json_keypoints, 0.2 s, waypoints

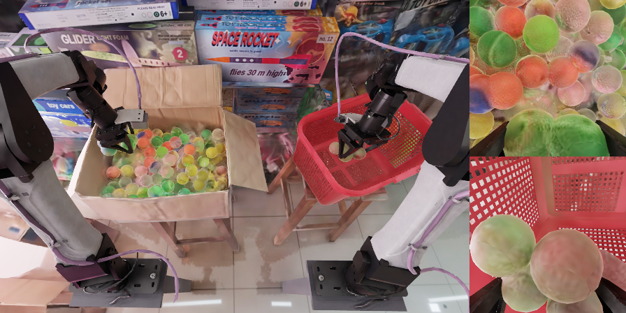R 313 -326 890, -24 12 -96, 30 -93 -19, 62. L 342 318 893, -10 -25 -96, -96 -21 16, 58. Camera -25 1 1421, 52 1 -85, 1 -100 -1
{"right": {"points": [340.9, -341.3, 1005.5, 300.3, -288.1, 897.8, 325.1, -364.7, 881.9]}, "left": {"points": [354.6, 347.9, 1008.8, 304.8, 310.0, 899.3, 379.9, 326.4, 887.1]}}

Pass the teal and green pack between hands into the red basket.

{"right": {"points": [322.2, -318.2, 1061.0, 293.3, -282.3, 948.3, 306.2, -320.9, 940.4]}, "left": {"points": [347.8, 339.1, 1050.5, 320.9, 306.0, 936.9, 356.8, 313.8, 932.1]}}
